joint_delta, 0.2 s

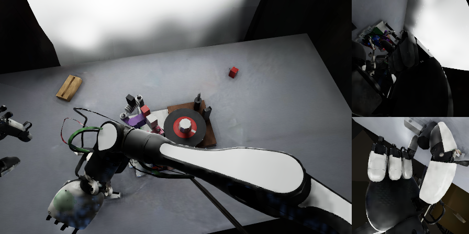R joints -23 -128 116 -119 68 -14, 319 226 28, -14 -11 -98, 69 -73 -2, 27, tips 43 100 68, 46 47 73, 27 74 4, 40 74 -9, 51 73 -27. L joints 72 -34 72 -163 67 -156, 414 313 190, -21 -64 -74, 79 -56 26, 34, tips 35 -103 70, 35 -43 71, 12 -75 5, 24 -77 -10, 38 -77 -26. Camera 224 18 640, 42 -7 -90, -16 -99 0

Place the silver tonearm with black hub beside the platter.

R502503495500499501473 L512497508492510500506t500501500i500499500
